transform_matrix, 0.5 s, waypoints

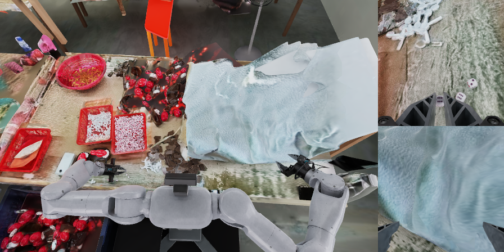R 255 -508 302, 72 38 -58, 48 -88 2, 78. L 249 391 33, 20 -62 -76, -97 -3 -23, 7. Camera -102 -33 1264, 49 1 -87, 3 -100 0
right matrix: 0.505 0.483 0.715 0.255 0.293 -0.876 0.384 -0.508 0.812 0.016 -0.584 0.302; gripper: 0.078
left matrix: -0.125 -0.972 0.200 0.249 -0.788 -0.025 -0.616 0.391 0.603 -0.234 -0.762 0.033; gripper: 0.007

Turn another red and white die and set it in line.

left matrix: -0.673 -0.599 0.435 0.215 -0.739 0.573 -0.355 0.385 -0.037 -0.560 -0.828 0.037; gripper: 0.000
